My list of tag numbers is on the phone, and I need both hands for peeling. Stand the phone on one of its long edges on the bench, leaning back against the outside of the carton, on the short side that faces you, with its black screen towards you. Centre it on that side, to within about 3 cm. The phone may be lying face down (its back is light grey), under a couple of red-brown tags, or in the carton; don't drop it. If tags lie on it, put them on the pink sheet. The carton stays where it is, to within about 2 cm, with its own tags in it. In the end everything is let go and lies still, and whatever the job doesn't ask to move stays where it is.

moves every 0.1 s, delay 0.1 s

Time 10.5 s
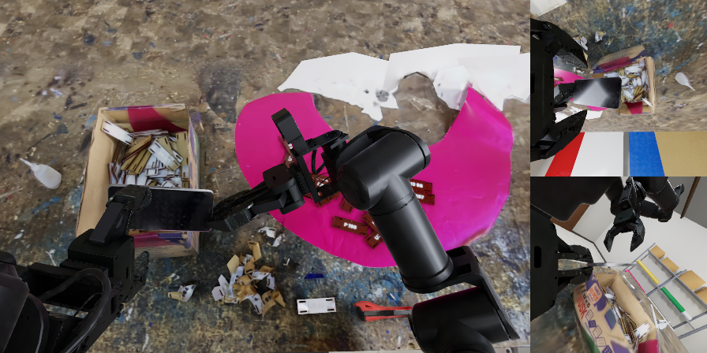C565 R470643286410522462484563576009e568638245 L451625283511576564513435575094e382535241

R488541468515498494492 L481474490495491501500
R485549464516498493492 L489487497497494500500
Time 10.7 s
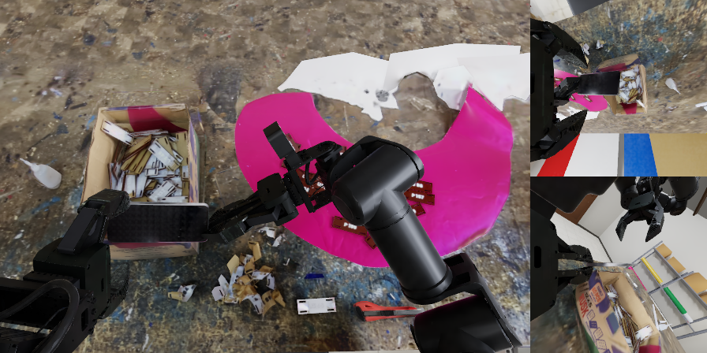C565 R468651280411531465486555583009e570640240 L446621280506579561509439579094e380533235

R482553466518500493492 L497494501
R482552472517502493492
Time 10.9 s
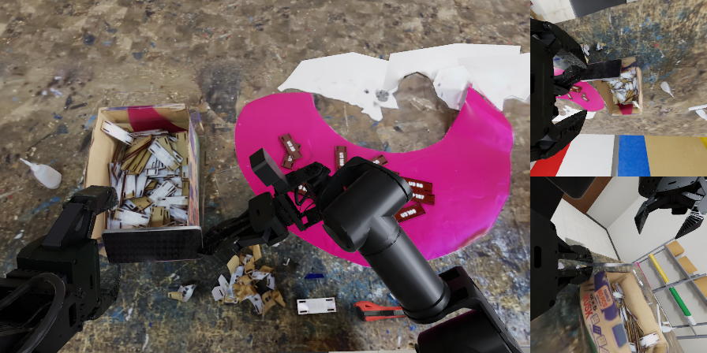C565 R464662276413541471490543590009e571642234 L446619281505579561508439579094e379532234

R483549476515503493492
R487536484511503495492
